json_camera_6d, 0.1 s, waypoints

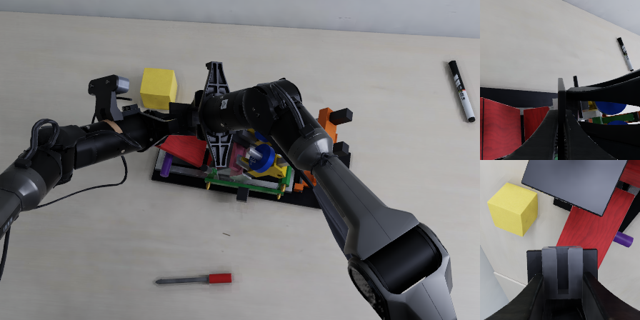R -72 -69 883, -53 2 85, 2 100 -1, 27. L -111 -65 870, 66 -26 70, 72 -3 -69, 5. Camera 951, 0 -41 -91
{"right": {"position": [-0.072, -0.069, 0.883], "rotation": [0.848, -0.012, 0.530, 0.023, 1.000, -0.014], "gripper": 0.027}, "left": {"position": [-0.111, -0.065, 0.870], "rotation": [-0.204, -0.965, -0.163, 0.719, -0.035, -0.694], "gripper": 0.005}}

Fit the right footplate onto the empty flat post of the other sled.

{"right": {"position": [-0.072, -0.068, 0.883], "rotation": [0.849, -0.005, 0.528, 0.020, 1.000, -0.024], "gripper": 0.000}, "left": {"position": [-0.109, -0.066, 0.875], "rotation": [-0.198, -0.967, -0.160, 0.728, -0.036, -0.685], "gripper": 0.000}}
